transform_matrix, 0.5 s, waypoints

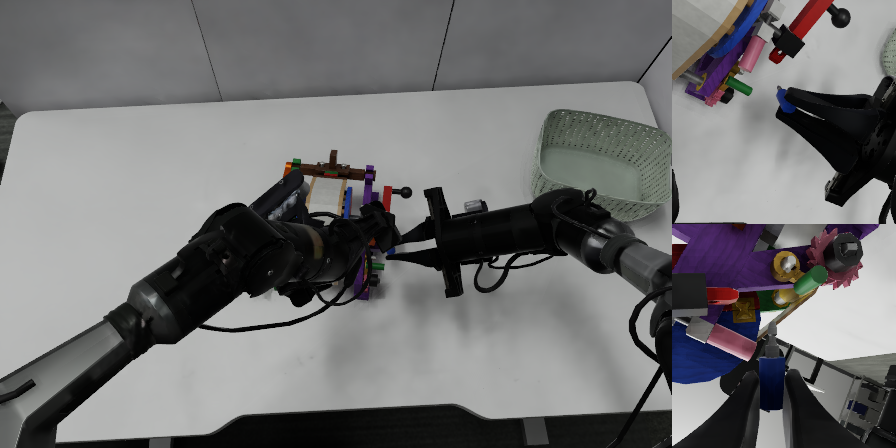R 313 -70 147, 10 84 -53, -90 -15 -40, 11. L 269 -11 238, 30 -46 -84, 31 -78 54, 99. Camera 14 11 861, 43 0 -90, -4 -100 -2
right matrix: 0.422 -0.902 0.095 0.313 -0.518 -0.153 0.842 -0.070 -0.744 -0.404 -0.532 0.147; gripper: 0.011
left matrix: 0.904 0.305 0.301 0.269 0.418 -0.784 -0.458 -0.011 0.096 0.540 -0.836 0.238; gripper: 0.099

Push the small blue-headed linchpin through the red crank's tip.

right matrix: 0.461 -0.871 0.169 0.336 -0.464 -0.074 0.882 -0.063 -0.756 -0.486 -0.439 0.152; gripper: 0.000
left gripper: 0.100
